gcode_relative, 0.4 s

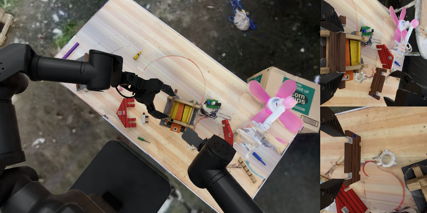R 426 -232 113, -1 -27 -96, 100 -4 0, 91. L 486 48 166, 25 -67 -70, -94 -34 0, 87. Camera 342 -12 985, 14 11 -98, 62 -78 0

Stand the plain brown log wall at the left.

T1 G91 G1 X0.0 Y0.0 Z0.0 A0.0 B0.0 C0.0 S91.0
T2 G91 G1 X0.3 Y-0.2 Z-6.9 A0.0 B0.0 C0.0 S46.6
